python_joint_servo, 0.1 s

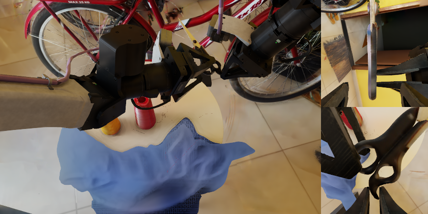R joints 18 114 102 -66 -27 -51, 378 -102 177, 2 49 -87, 96 -26 -13, 10. L joints -37 105 56 33 23 -74, 373 -50 185, 47 -84 -28, -1 -32 95, 55. Camera 45 -7 565, 52 8 -85, 9 -99 -4
right.servo_j([0.321, 1.994, 1.780, -1.160, -0.477, -0.898])
right.gripper.move(0.010)
left.servo_j([-0.638, 1.840, 0.973, 0.568, 0.400, -1.290])
left.gripper.move(0.055)

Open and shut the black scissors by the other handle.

right.servo_j([0.322, 1.998, 1.782, -1.164, -0.472, -0.909])
right.gripper.move(0.000)
left.servo_j([-0.618, 1.758, 0.927, 0.538, 0.422, -1.283])
